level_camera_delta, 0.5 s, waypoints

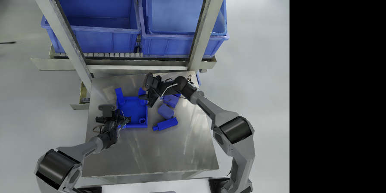R -23 741 437, -73 65 24, -30 1 -95, 30. L -159 820 376, 1 59 81, -100 0 1, 6. Camera 849, -2 87 49, 100 2 0

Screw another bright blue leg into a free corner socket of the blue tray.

R520475495500500500522 L502504498500500500494
